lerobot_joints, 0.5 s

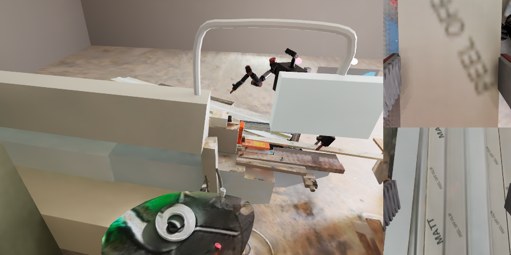R joints 159 -119 -94 -63 -42 114 47, 526 -186 340, 41 -38 -83, -69 -72 -1, 70. L joints -73 -39 7 -88 -59 128 69, 124 786 264, 34 -15 -93, -40 -92 1, 58. Camera 1347 2086 1412, -13 -83 -55, -99 16 0
{"right_j1.pos": 158.7, "right_j2.pos": -118.6, "right_j3.pos": -94.5, "right_j4.pos": -62.5, "right_j5.pos": -42.1, "right_j6.pos": 113.5, "right_j7.pos": 47.1, "right_grip.pos": 100, "left_j1.pos": -73.4, "left_j2.pos": -39.4, "left_j3.pos": 7.2, "left_j4.pos": -87.7, "left_j5.pos": -58.5, "left_j6.pos": 127.9, "left_j7.pos": 68.5, "left_grip.pos": 83}

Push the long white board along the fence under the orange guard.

{"right_j1.pos": 158.7, "right_j2.pos": -118.6, "right_j3.pos": -94.5, "right_j4.pos": -62.5, "right_j5.pos": -42.1, "right_j6.pos": 113.5, "right_j7.pos": 47.1, "right_grip.pos": 100, "left_j1.pos": -70.2, "left_j2.pos": -37.3, "left_j3.pos": 2.7, "left_j4.pos": -82.2, "left_j5.pos": -57.2, "left_j6.pos": 127.6, "left_j7.pos": 73.6, "left_grip.pos": 25}
